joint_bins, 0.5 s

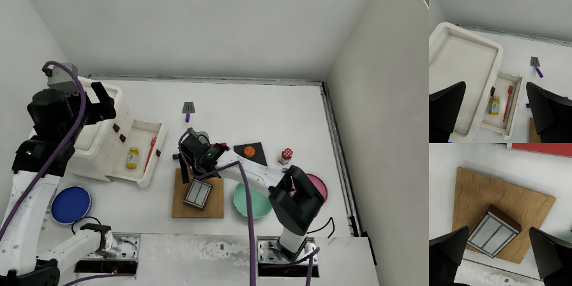R joints 53 103 73 -38 9 35, 242 0 94, 34 19 -92, 28 -96 -9, 90. L joints -6 62 76 -33 -10 -10, 341 297 378, 94 8 -33, 12 -99 11, 91. Camera -89 -42 963, 47 0 -88, 3 -100 2

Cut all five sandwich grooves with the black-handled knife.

103 133 117 157 82 47 237 128 128 128 128 128 128 255
